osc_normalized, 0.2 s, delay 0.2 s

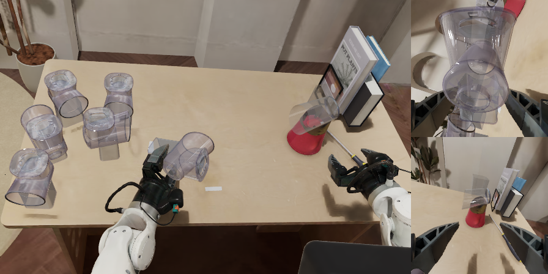R 521 -264 170, 92 12 -37, 21 -96 19, 85. L 506 185 95, 96 -27 -2, -11 -33 -94, 70. Camera -27 188 851, 63 -10 -77, 2 -99 14

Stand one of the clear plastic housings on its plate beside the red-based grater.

[0.000, 0.001, -0.001, 0.002, 0.000, 0.000, -1.00, 0.098, -0.128, 0.023, 0.215, -0.072, -0.020, 0.31]
